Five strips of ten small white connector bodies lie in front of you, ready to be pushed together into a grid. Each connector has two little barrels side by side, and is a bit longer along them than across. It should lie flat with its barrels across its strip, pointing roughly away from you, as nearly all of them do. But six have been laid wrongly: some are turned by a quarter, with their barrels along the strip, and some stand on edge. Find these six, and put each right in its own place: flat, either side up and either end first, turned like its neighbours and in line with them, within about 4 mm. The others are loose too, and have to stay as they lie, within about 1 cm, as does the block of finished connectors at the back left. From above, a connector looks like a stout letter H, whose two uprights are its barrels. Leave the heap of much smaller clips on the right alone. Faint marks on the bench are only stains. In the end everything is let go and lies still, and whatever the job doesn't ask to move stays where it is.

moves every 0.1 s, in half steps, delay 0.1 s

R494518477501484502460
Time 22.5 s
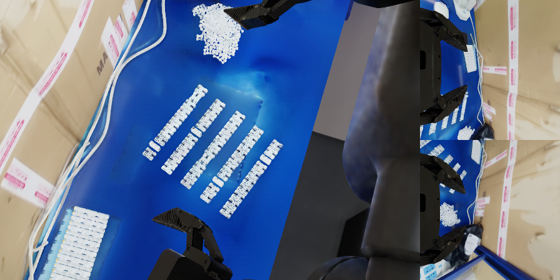C573 R503695376420558516518499598095e632623349 L470697272429559539546497589095e589625215

R490536451500470506460
R496532463499478503460e499500566
R496532463501478502460e493504572
R488536447502466506473
R496534463499478503483
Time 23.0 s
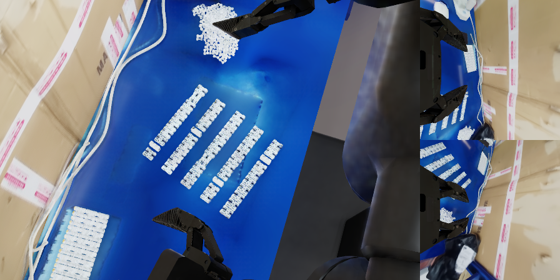C573 R501703364416554495494499600040e631625361 L470697272429559539546497589095e589625215

R493530467499478503493
R489538449498468505500
R493530468501478504500
R492530469501478504500
R489538449498468505500
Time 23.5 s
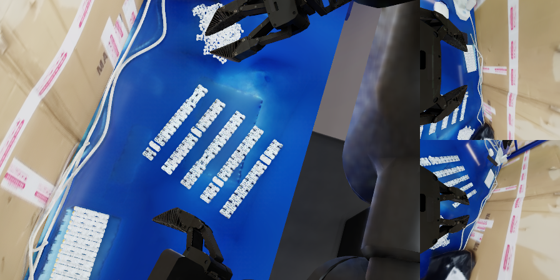C573 R499710355417551477473500596033e625630369 L470697272429559539546497589095e589625215

R492530469499480503500
R488530470499480504500
R490538451498468505500
R492532469499478503500
R487528473499478504500
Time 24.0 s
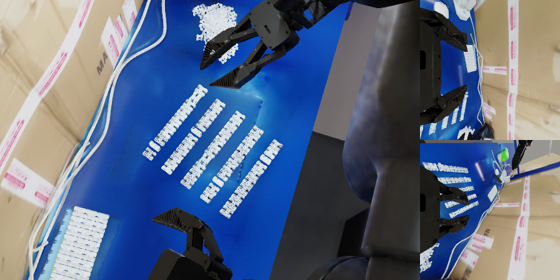C573 R497719345423548458453500588033e616637374 L470697272429559539546497589095e589625215

R490540453498468505500
R488532472499480503500
R485530474497480503500
R491534461496472506500
R488532472499478503500
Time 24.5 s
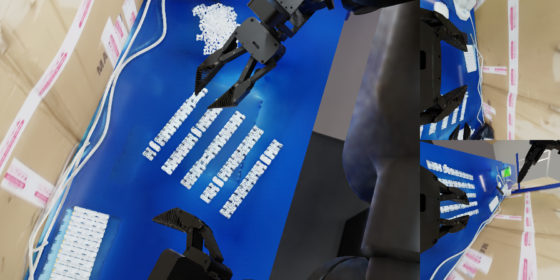C573 R497728335434543439433501574033e605644376 L470697272429559539546497589095e589625215

R487528479499484503500
R489526480497484503500
R492526484498486501500
R490518489499488503500
R494514489499490503500
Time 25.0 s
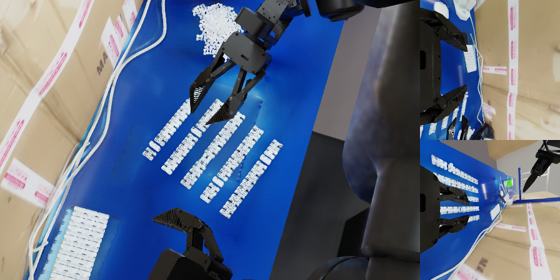C573 R495733331441542431424501565033e595649377 L470697272429559539546497589095e589625215

R495516491500492500500
R497510492
R496508495
R499512496
R499514496
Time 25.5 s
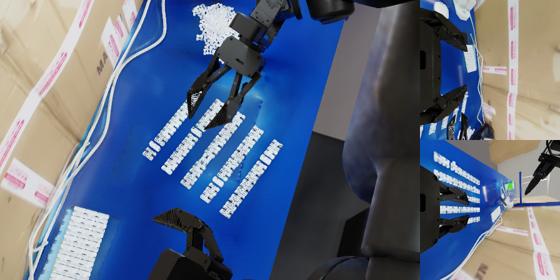C573 R494737329444541428421501562033e589651376 L470697272429559539546497589095e589625215

R499508498
hold
hold
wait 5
R499510498
R499520496
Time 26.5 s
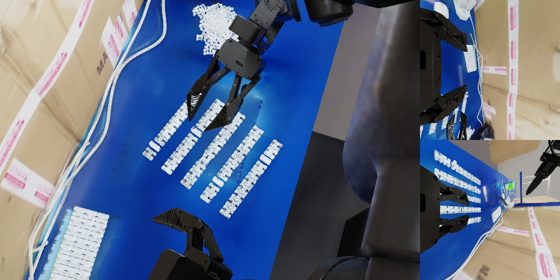C573 R494739329444541428421501561033e587652375 L470697272429559539546497589095e589625215

R499520496
R497516499
R496512501
R497508503
R496502501499500503483
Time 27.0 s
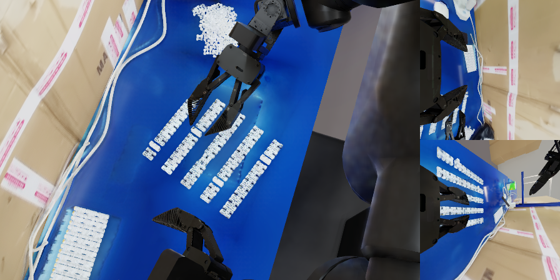C573 R494742329444541428421501561033e583653374 L470697272429559539546497589095e589625215

R498502501500500500483
R500502500500500500487
R500498500500500500495
hold
hold
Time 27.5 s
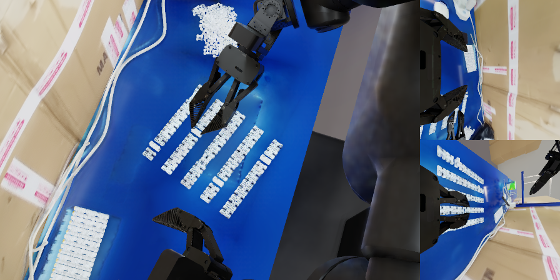C573 R494743328444541428421501561019e583653373 L470697272429559539546497589095e589625215

hold
R501490502
R501482502
R501476502
R501474502
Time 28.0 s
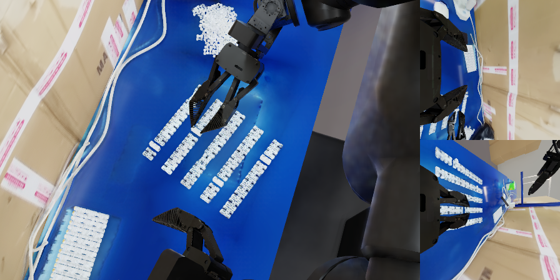C573 R494740329445541428421501561019e586652375 L470697272429559539546497589095e589625215

R500482500512500492500
R500494500525500481500
R498488494530500481500
R498490494530500481500
R499492490527498480500
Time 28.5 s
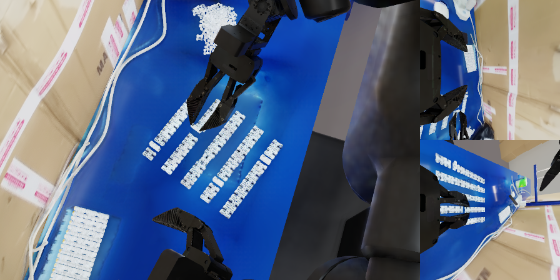C573 R494739329453564440422500562019e594649377 L470697272429559539546497589095e589625215

R496490489527498480500
R492490490527498480500
R487488486526500483500
R485490486528500482500
R488492483527498480500e432522487
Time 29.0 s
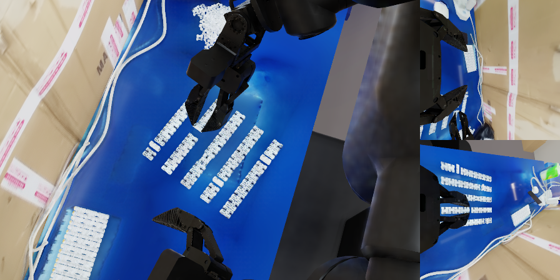C573 R496740330469587461422500562019e588651375 L470697272429559539546497589095e589625215

R482490483526498483500
R481490487528498482500
R483494487527498480500
R483496487528498482500
R480496492530498481500
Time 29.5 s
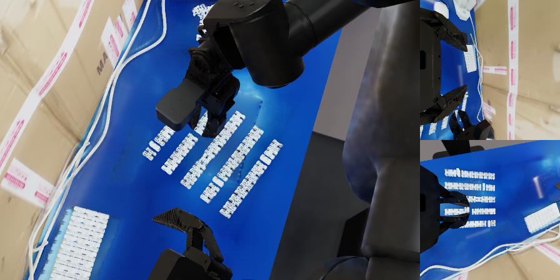C573 R495741328487598483422501562019e570655370 L470697272429559539546497589095e589625215

R482498491529496480500
R477496495523496488500
R480494496518498492500
R491496499509500495500
R500502494
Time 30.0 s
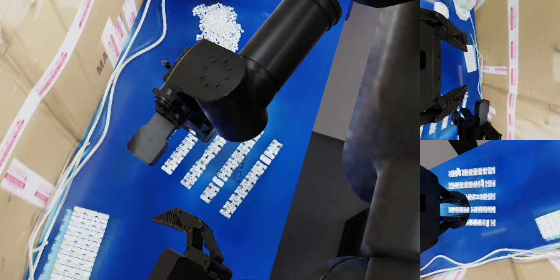C573 R493740328501600503421499561019e549654361 L470697272429559539546497589095e589625215

hold
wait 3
R501504502
R501508504
R504510505
R506510504
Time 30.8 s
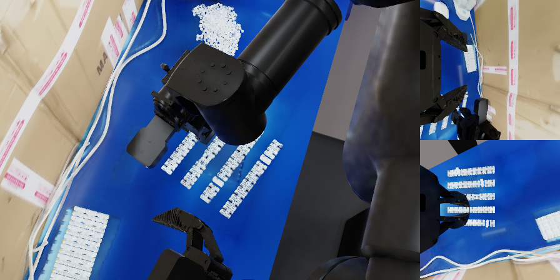C573 R493742328501600503421499561019e550655360 L470697272429559539546497589095e589625215

R505506502e516504490
R503504503e514504491
R506504498499500498512
R502500499500500500512
R500498500500500500510
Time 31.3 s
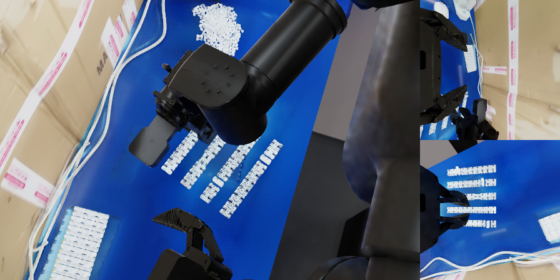C573 R494743328502600503421499561024e552655359 L470697272429559539546497589095e589625215

hold
hold
hold
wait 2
R500488500
R500474500
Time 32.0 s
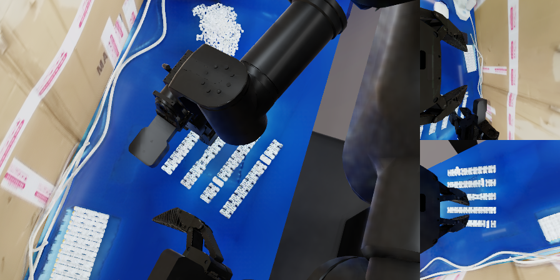C573 R494742328502600503421500561031e555656360 L470697272429559539546497589095e589625215

R511476494487498513500
R526484489474498524500
R557498489467502520500e663508520
R564502489466504518500e663494512
R568504489468504517500
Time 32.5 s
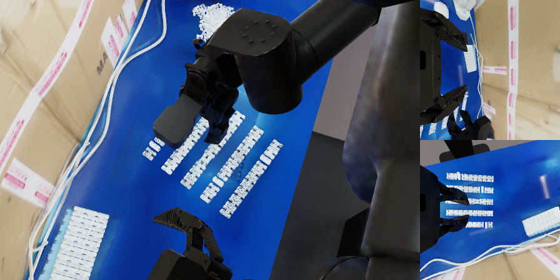C573 R498737324483597481420498560031e576655366 L470697272429559539546497589095e589625215

R564502491469502519500
R563504493469502519500
R563506498470502519500
R561506498470502519500
R561508498470502519500
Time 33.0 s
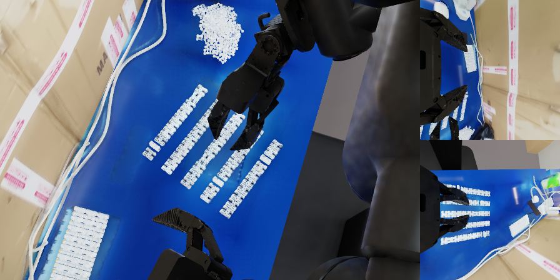C573 R508735320465583456420498560031e603647370 L470697272429559539546497589095e589625215

R562512502472502518500
R561514500472502518500
R559514499472502518500
R552516499474500515500
R537514502484500508500
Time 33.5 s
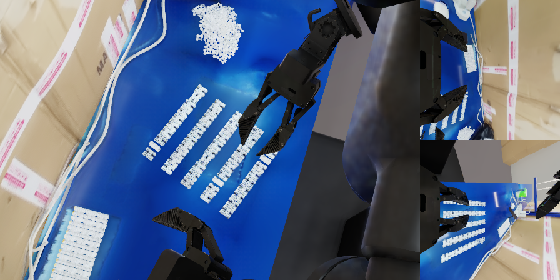C573 R520734316450558435421499561031e613639375 L470697272429559539546497589095e589625215

R524514502488502508500
R520504495485502511500
R523512499487500506500
R515508499490500508500
R508506499491502505500
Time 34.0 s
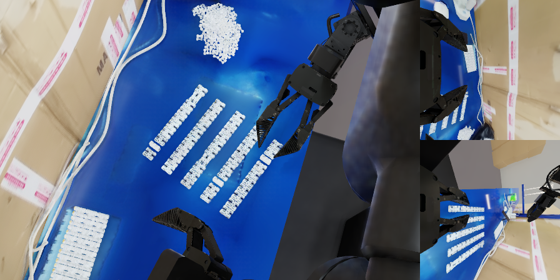C573 R527736316445543428420500560031e610642375 L470697272429559539546497589095e589625215

R504512499
R500514500
R498516501
R498510501
hold
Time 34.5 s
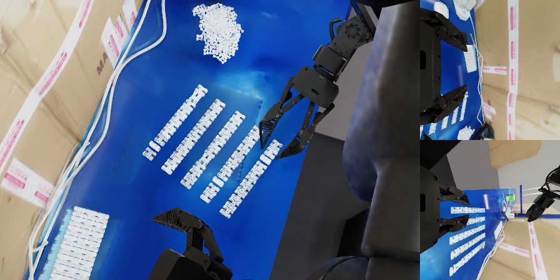C573 R528738316445541428421501561031e607644373 L470697272429559539546497589095e589625215

hold
hold
R499512496
R496524495
R497522497
R496514499
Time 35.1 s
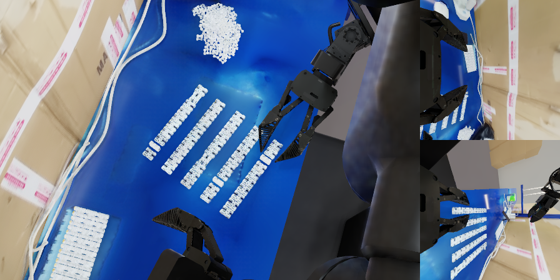C573 R527741315444541428421501561031e604646372 L470697272429559539546497589095e589625215

R498506501501500502485
R498502501500500500485
R500502500500500500489
R500500500500500500495
hold
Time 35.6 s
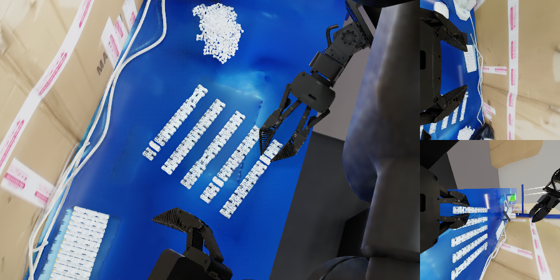C573 R527743315444541428421500561019e603647372 L470697272429559539546497589095e589625215

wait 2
R500490500500500500507
R500482500
R501476502
R503474503
R503484501511498490500
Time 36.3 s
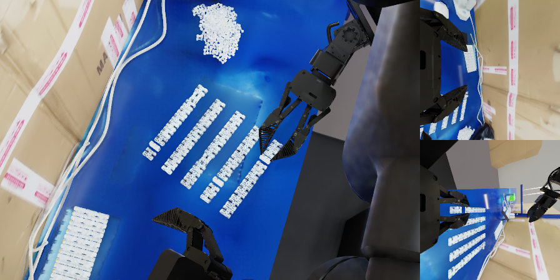C573 R527738315444541428421500561019e607644373 L470697272429559539546497589095e589625215

R503496501525496479500
R499488496528494478500
R498488494528494478500
R496488495526496478500
R496490493526496478500
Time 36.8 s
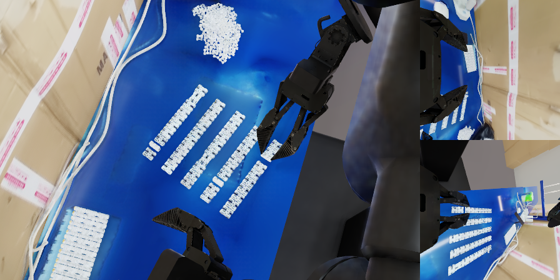C573 R527739316460570441419503558019e614639374 L470697272429559539546497589095e589625215

R494492487526496476500
R487490486524498477500
R481490487525498479500
R483492487526498478500
R480492486526498478500
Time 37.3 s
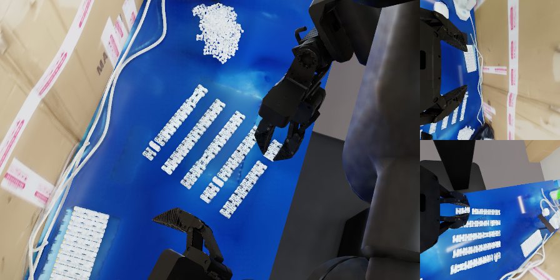C573 R529740316482591462419508558019e607645367 L470697272429559539546497589095e589625215

R478492484525496479500
R478496486525496479500
R480500490526498478500
R480502490526496478500
R477502493528496478500
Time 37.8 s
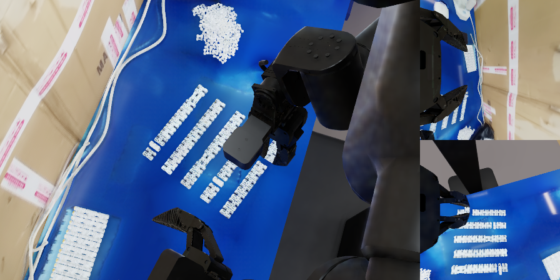C573 R529740314504598483421514560019e588655360 L470697272429559539546497589095e589625215

R474502498523496486500e412512454
R476502498516496492500
R497502497508500493500
R494500500
R496500501
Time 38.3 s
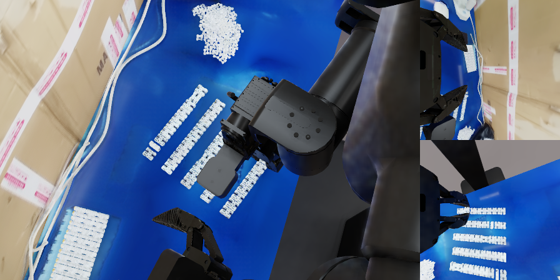C573 R526740313516599497421514560019e571658352 L470697272429559539546497589095e589625215

hold
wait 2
R499506504
R501510508
R506510506
R508510504e533498480
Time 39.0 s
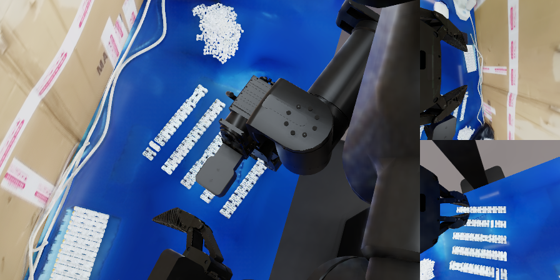C573 R526742315515599498421513560019e572657352 L470697272429559539546497589095e589625215

R505504502e531498479
R515504495
R506502498499500498514
R502500499500500500513
R502500499500500500509
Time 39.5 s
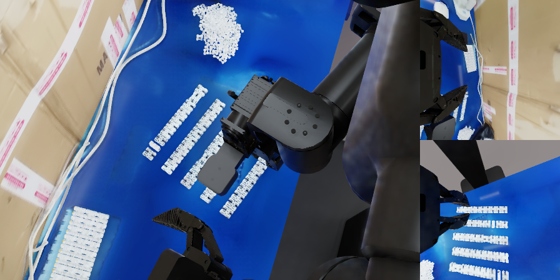C573 R526743315515599497422514560028e575657349 L470697272429559539546497589095e589625215

hold
hold
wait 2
R500488500
R500474500
R475478521498500505500
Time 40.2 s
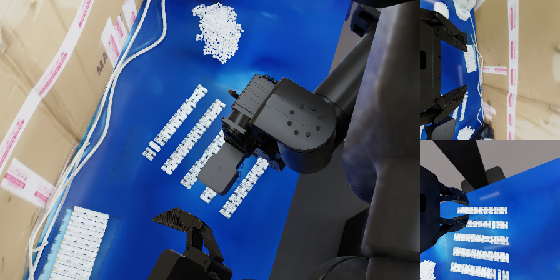C573 R527740315516599497422514561030e575657351 L470697272429559539546497589095e589625215

R454486543496500512500e519498519
R443488557496500514500e522498522
R477494533498502505500
R474498534498502505500
R457498542495500510500
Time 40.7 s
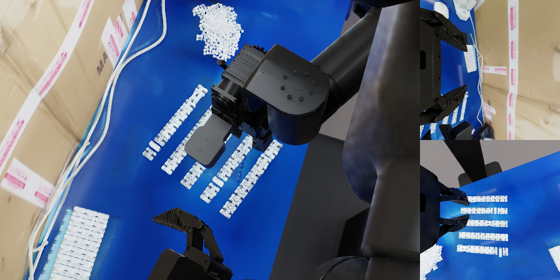C573 R517738323508599493420510560030e577657356 L470697272429559539546497589095e589625215

R444496559498502511500
R467496539498502507500
R464496538499502509500
R455498543495500510500
R449498555496502512500
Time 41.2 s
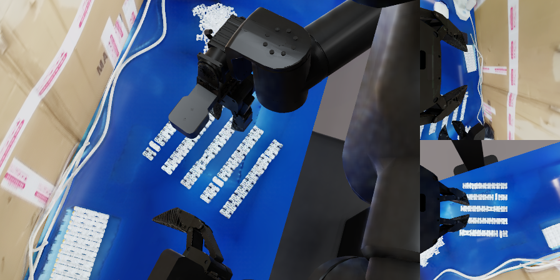C573 R507737333500600490420506560030e577657361 L470697272429559539546497589095e589625215

R465498539498502507500
R473500532499502504500e490496527
R470504529498500507500e489496529
R466502537501500508500
R474500528499500504500
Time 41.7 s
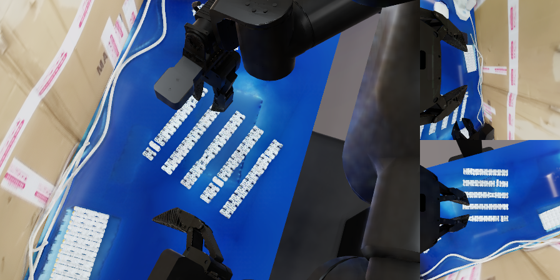C573 R498738342493599488421501561030e576656367 L470697272429559539546497589095e589625215

R480500522499502504500
R484502520
R491504516499500503500
R492504513e496496518
R497508510e493496517
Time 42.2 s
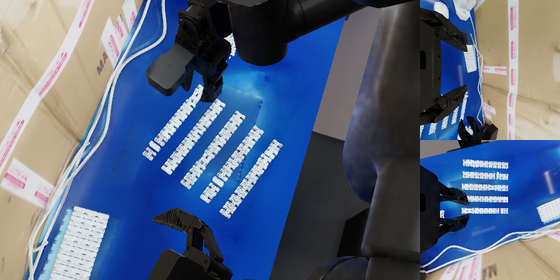C573 R494738346489599487421500561030e575655369 L470697272429559539546497589095e589625215

R496510506
R501514502
R502510499
R502504499
hold
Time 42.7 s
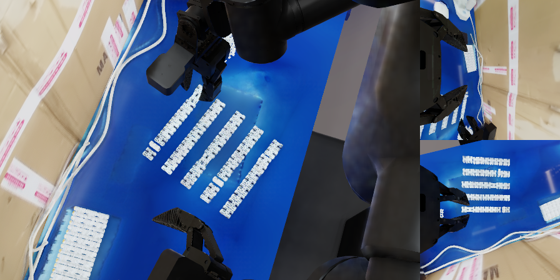C573 R493740347489599487421499561030e575655370 L470697272429559539546497589095e589625215

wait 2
R502512499
R502522499
R504520499
R502514499
R499506498498500501482
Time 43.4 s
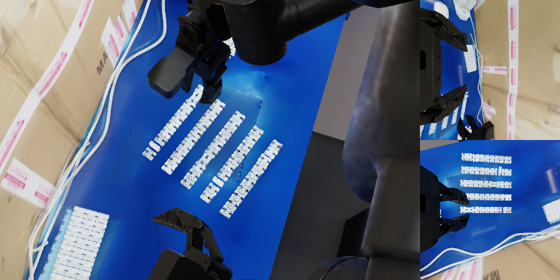C573 R493744347489599487421499561030e575655370 L470697272429559539546497589095e589625215

R502502499498500501481
R502500499500500500486
R500500500500500500494e494498508
Re494498508
hold
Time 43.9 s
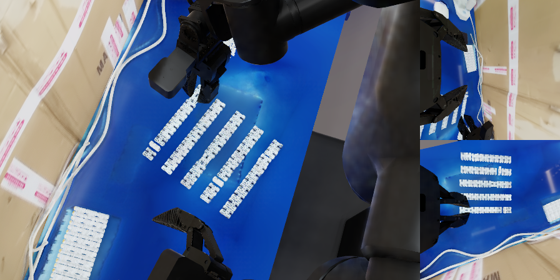C573 R493744347489598486421499561015e575655370 L470697272429559539546497589095e589625215

hold
R500488500500500500507
R500476500
R496476499502490489500
R497482499506480475500
